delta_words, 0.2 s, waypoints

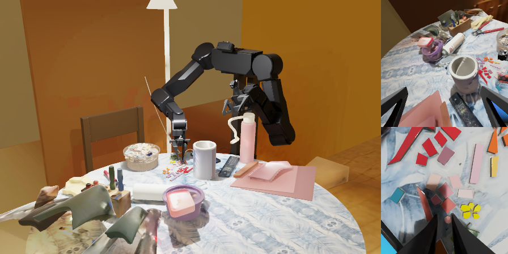R -51 793 1729, 2 96 -29, -100 1 -6, 20. L 187 527 1645, -62 39 -68, -61 31 73, 99. Camera 811, 0 34 94, 100 0 0

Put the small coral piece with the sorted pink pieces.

R left 2 up 28 near 1 ccw 1 open 1
